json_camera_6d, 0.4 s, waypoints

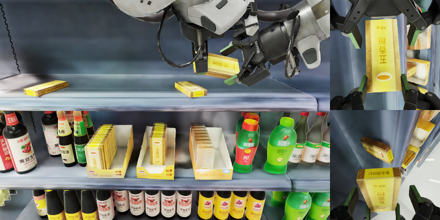R 162 -115 542, -64 31 70, -1 92 -40, 86. L 95 -129 520, 21 39 90, -1 92 -39, 56. Camera 520, 0 -93 -37
{"right": {"position": [0.162, -0.115, 0.542], "rotation": [0.768, 0.262, 0.585, -0.005, 0.915, -0.402], "gripper": 0.086}, "left": {"position": [0.095, -0.129, 0.520], "rotation": [0.977, -0.070, -0.200, -0.014, 0.920, -0.392], "gripper": 0.056}}

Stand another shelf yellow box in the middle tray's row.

{"right": {"position": [0.200, -0.131, 0.506], "rotation": [0.777, 0.216, 0.591, 0.036, 0.922, -0.384], "gripper": 0.085}, "left": {"position": [0.089, -0.128, 0.513], "rotation": [0.978, -0.038, -0.203, -0.043, 0.924, -0.380], "gripper": 0.043}}
